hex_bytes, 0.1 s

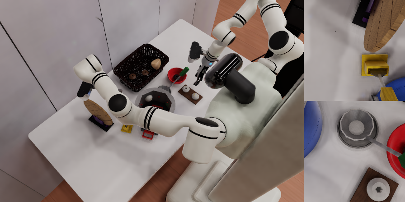R 229 1077 800, -21 97 6, 22 -1 98, 53. L -131 1006 573, 26 97 0, 25 -7 97, 32. Camera 1202, 0 85 53, 100 0 0

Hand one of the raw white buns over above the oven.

78D7C08A17DB8088CD206800800800800800800796
